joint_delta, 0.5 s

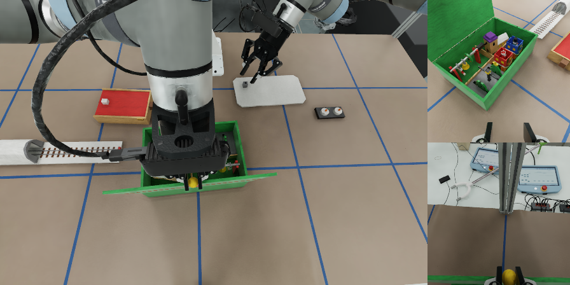R joints 49 -20 73 -94 101 54, 723 -10 351, 42 2 -91, 6 -100 0, 21. L joints -23 -96 -129 -120 -90 -28, 348 172 232, 36 -44 -82, -77 -63 0, 44. Camera 804 7 707, -41 7 -91, 6 100 5

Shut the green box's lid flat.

R479472582450482514479 L500500500500500500501
